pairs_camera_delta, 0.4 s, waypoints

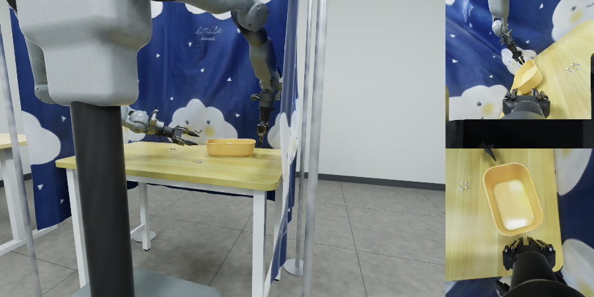R 181 -16 1271, -11 94 33, 34 -28 90, 18. L -129 -42 1288, 93 26 24, -7 80 -59, 51. Camera 265, -1 -98 -18

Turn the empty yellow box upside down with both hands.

R: position x=-2 y=+8 z=+2 rotation rx=+0.2 ry=+0.2 rz=+0.5 grip=-1 | L: position x=+4 y=+1 z=+0 rotation rx=+0.1 ry=+0.1 rz=+0.0 grip=+1
